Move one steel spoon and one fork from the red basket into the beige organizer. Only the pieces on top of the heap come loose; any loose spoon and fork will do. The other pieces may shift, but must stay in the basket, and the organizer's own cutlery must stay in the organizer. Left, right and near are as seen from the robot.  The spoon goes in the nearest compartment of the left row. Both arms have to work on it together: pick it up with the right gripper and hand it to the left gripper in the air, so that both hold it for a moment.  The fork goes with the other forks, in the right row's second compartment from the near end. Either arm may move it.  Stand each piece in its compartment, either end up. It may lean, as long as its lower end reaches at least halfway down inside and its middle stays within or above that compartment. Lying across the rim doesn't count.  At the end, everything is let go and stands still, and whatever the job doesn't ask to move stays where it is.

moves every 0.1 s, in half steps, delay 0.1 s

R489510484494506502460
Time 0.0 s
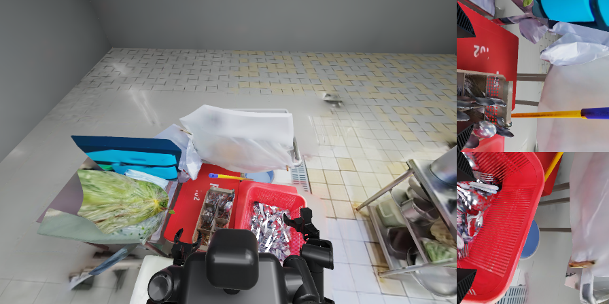C550 R587767356482558579598499522094e581754234 L445764332515524596599499485095e431718194

R479520471488512503460
R464532460478520505460
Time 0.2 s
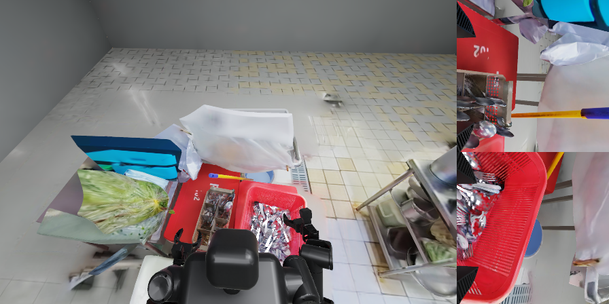C550 R587768354485561578598501519083e580755234 L445764332515524596599499485095e431718194

R460540454476524507460
R469518475488514505469
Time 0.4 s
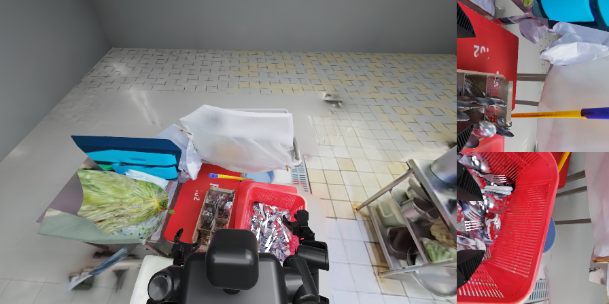C550 R584773349490567573599503510054e576756235 L445764332515524596599499485095e431718194

R484502495494504502479
R485524481492514504489e511490481
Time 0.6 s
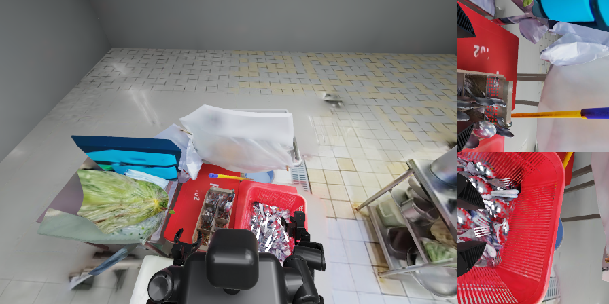C550 R581774347492569572600505506035e573757235 L445764332515524596599499485095e431718194

R491520480484516505500e582476506
R503514482480516501500e611470521
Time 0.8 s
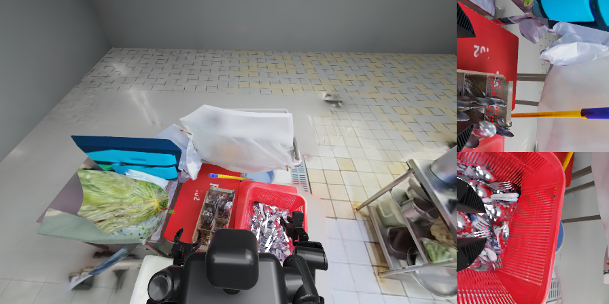C550 R578776347492570571600507505029e574757235 L445764332515524596599499485095e431718194

R496522466466528505500e602478540
R488534452454542510500e606470535
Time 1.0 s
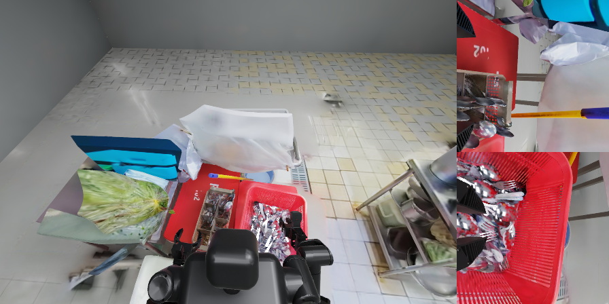C550 R577779346494572569600507502028e579756235 L445764332515524596599499485095e431718194

R483548437442554513500e606466533
R482570419429564517500e596468536
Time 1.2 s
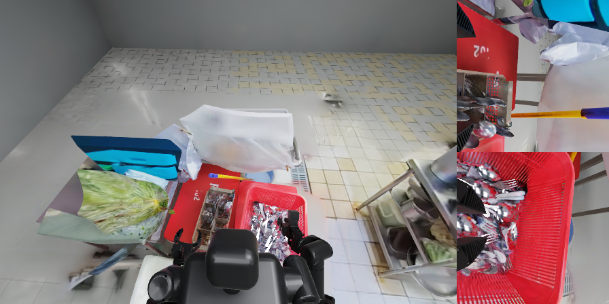C550 R575780347496574567600507497028e584754237 L445764332515524596599499485095e431718194

R484596403415572520500e608456541
R487622390405574520500e635434554
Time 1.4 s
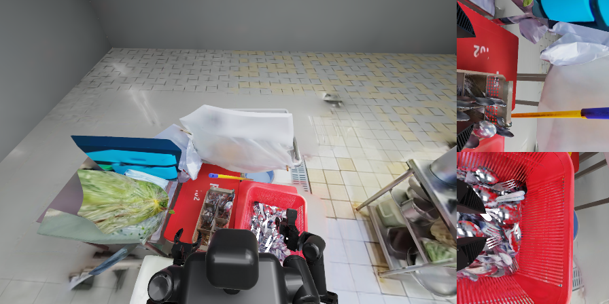C550 R573781347500578563598511486028e590752239 L445764332515524596599499485095e431718194

R485642385401570518500e643418574
R489646392410558512500e609432575
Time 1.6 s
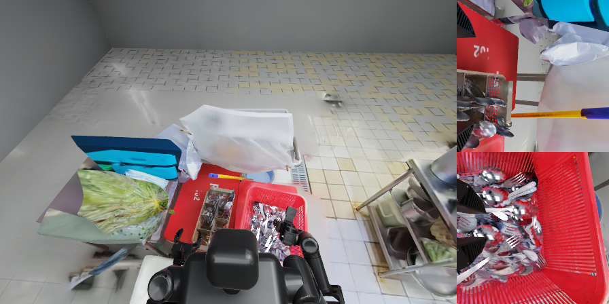C550 R570788342503589546593515465028e599748243 L445764332515524596599499485095e431718194

R490632412428546505500e567458571
R494600446460524500500e526482543
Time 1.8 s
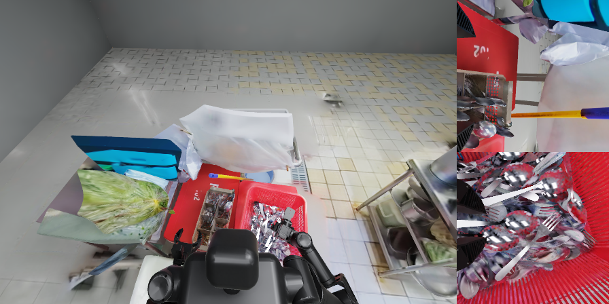C550 R569801333505598519584507445028e608743249 L445764332515524596599499485095e431718194

R489568476488508501500
R494542490
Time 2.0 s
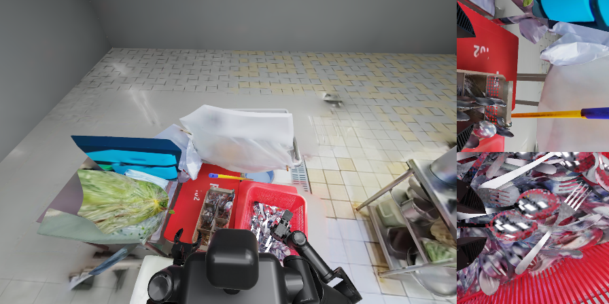C550 R568809329505600508580500440028e610741253 L445764332515524596599499485095e431718194

R494528492e513488511
R498514496e517486515
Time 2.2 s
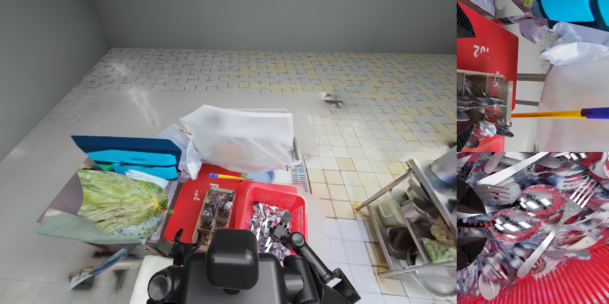C550 R567813328505600507579501439028e610742253 L445764332515524596599499485095e431718194

R502504498
hold
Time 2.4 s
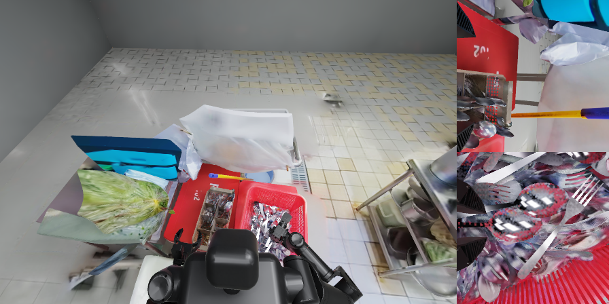C550 R567814328505600507579500439028e612740254 L445764332515524596599499485095e431718194

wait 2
R498504496498500500492
R496508492498500500492
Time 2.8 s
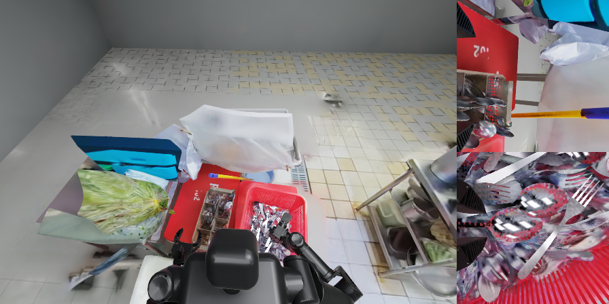C550 R567814328505600507579500439027e612740254 L445764332515524596599499485095e431718194

R496508492500500500493
R494508492e517484511
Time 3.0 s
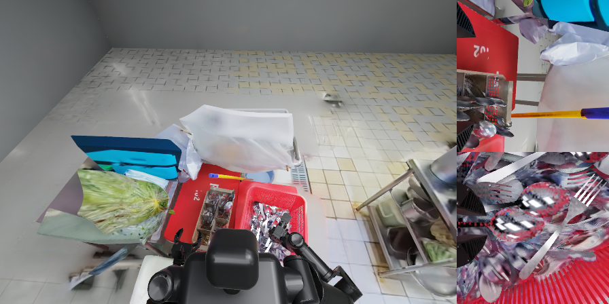C550 R567815327505600507579500439022e612740255 L445764332515524596599499485095e431718194

R492508492e521480515
R496506492
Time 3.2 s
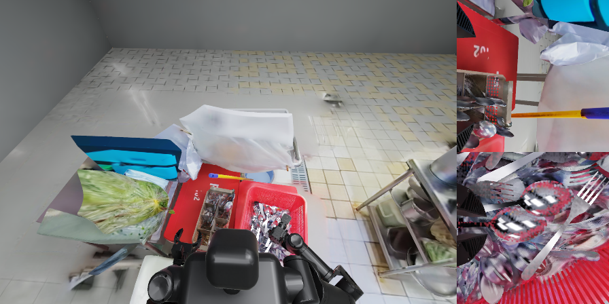C550 R567816326505600507579500439020e613739255 L445764332515524596599499485095e431718194

R494508492
R496508494
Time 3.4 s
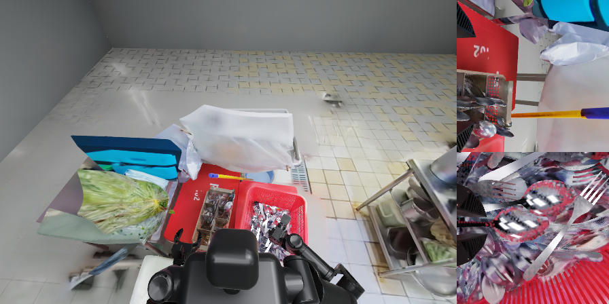C550 R566817326505600507579500439020e614738256 L445764332515524596599499485095e431718194

R494508492e509490512
R494510494e511488514
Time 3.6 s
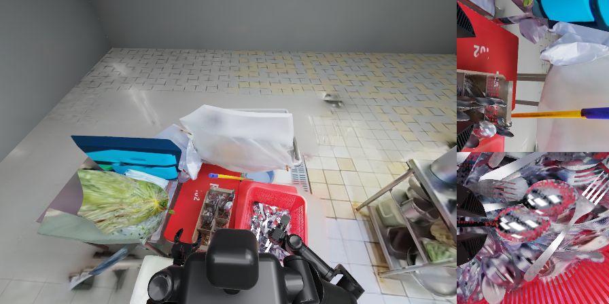C550 R566817325505600507579500439020e614738256 L445764332515524596599499485095e431718194

R496510494
R496510496
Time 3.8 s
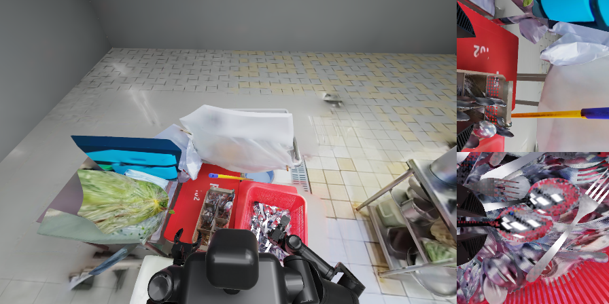C550 R565818325505600507579500439020e615736257 L445764332515524596599499485095e431718194

R500512496
R498514496
